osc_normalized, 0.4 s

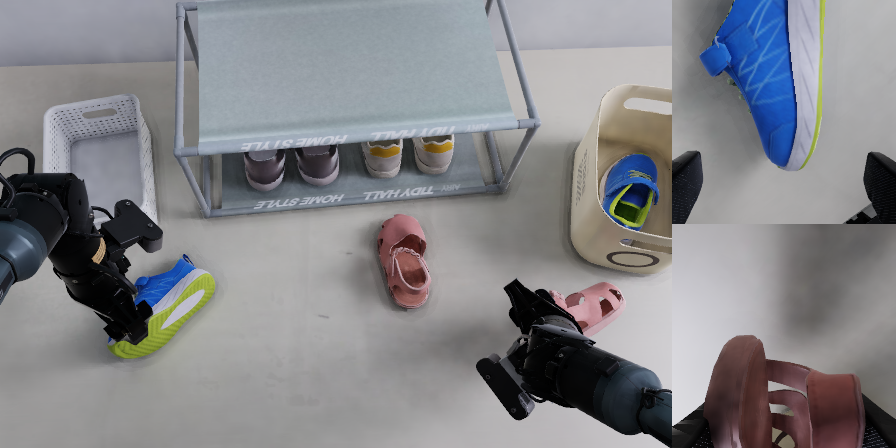R 217 -271 87, 39 -32 -86, 80 58 15, 59. L 240 293 107, -17 -1 -99, -69 -71 12, 93. Camera 9 8 855, 43 0 -90, 0 -100 0

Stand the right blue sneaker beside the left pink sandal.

[0.133, 0.242, 0.031, 0.265, -0.148, 0.330, 0.61, 0.000, 0.000, 0.000, 0.000, 0.000, 0.000, -0.88]
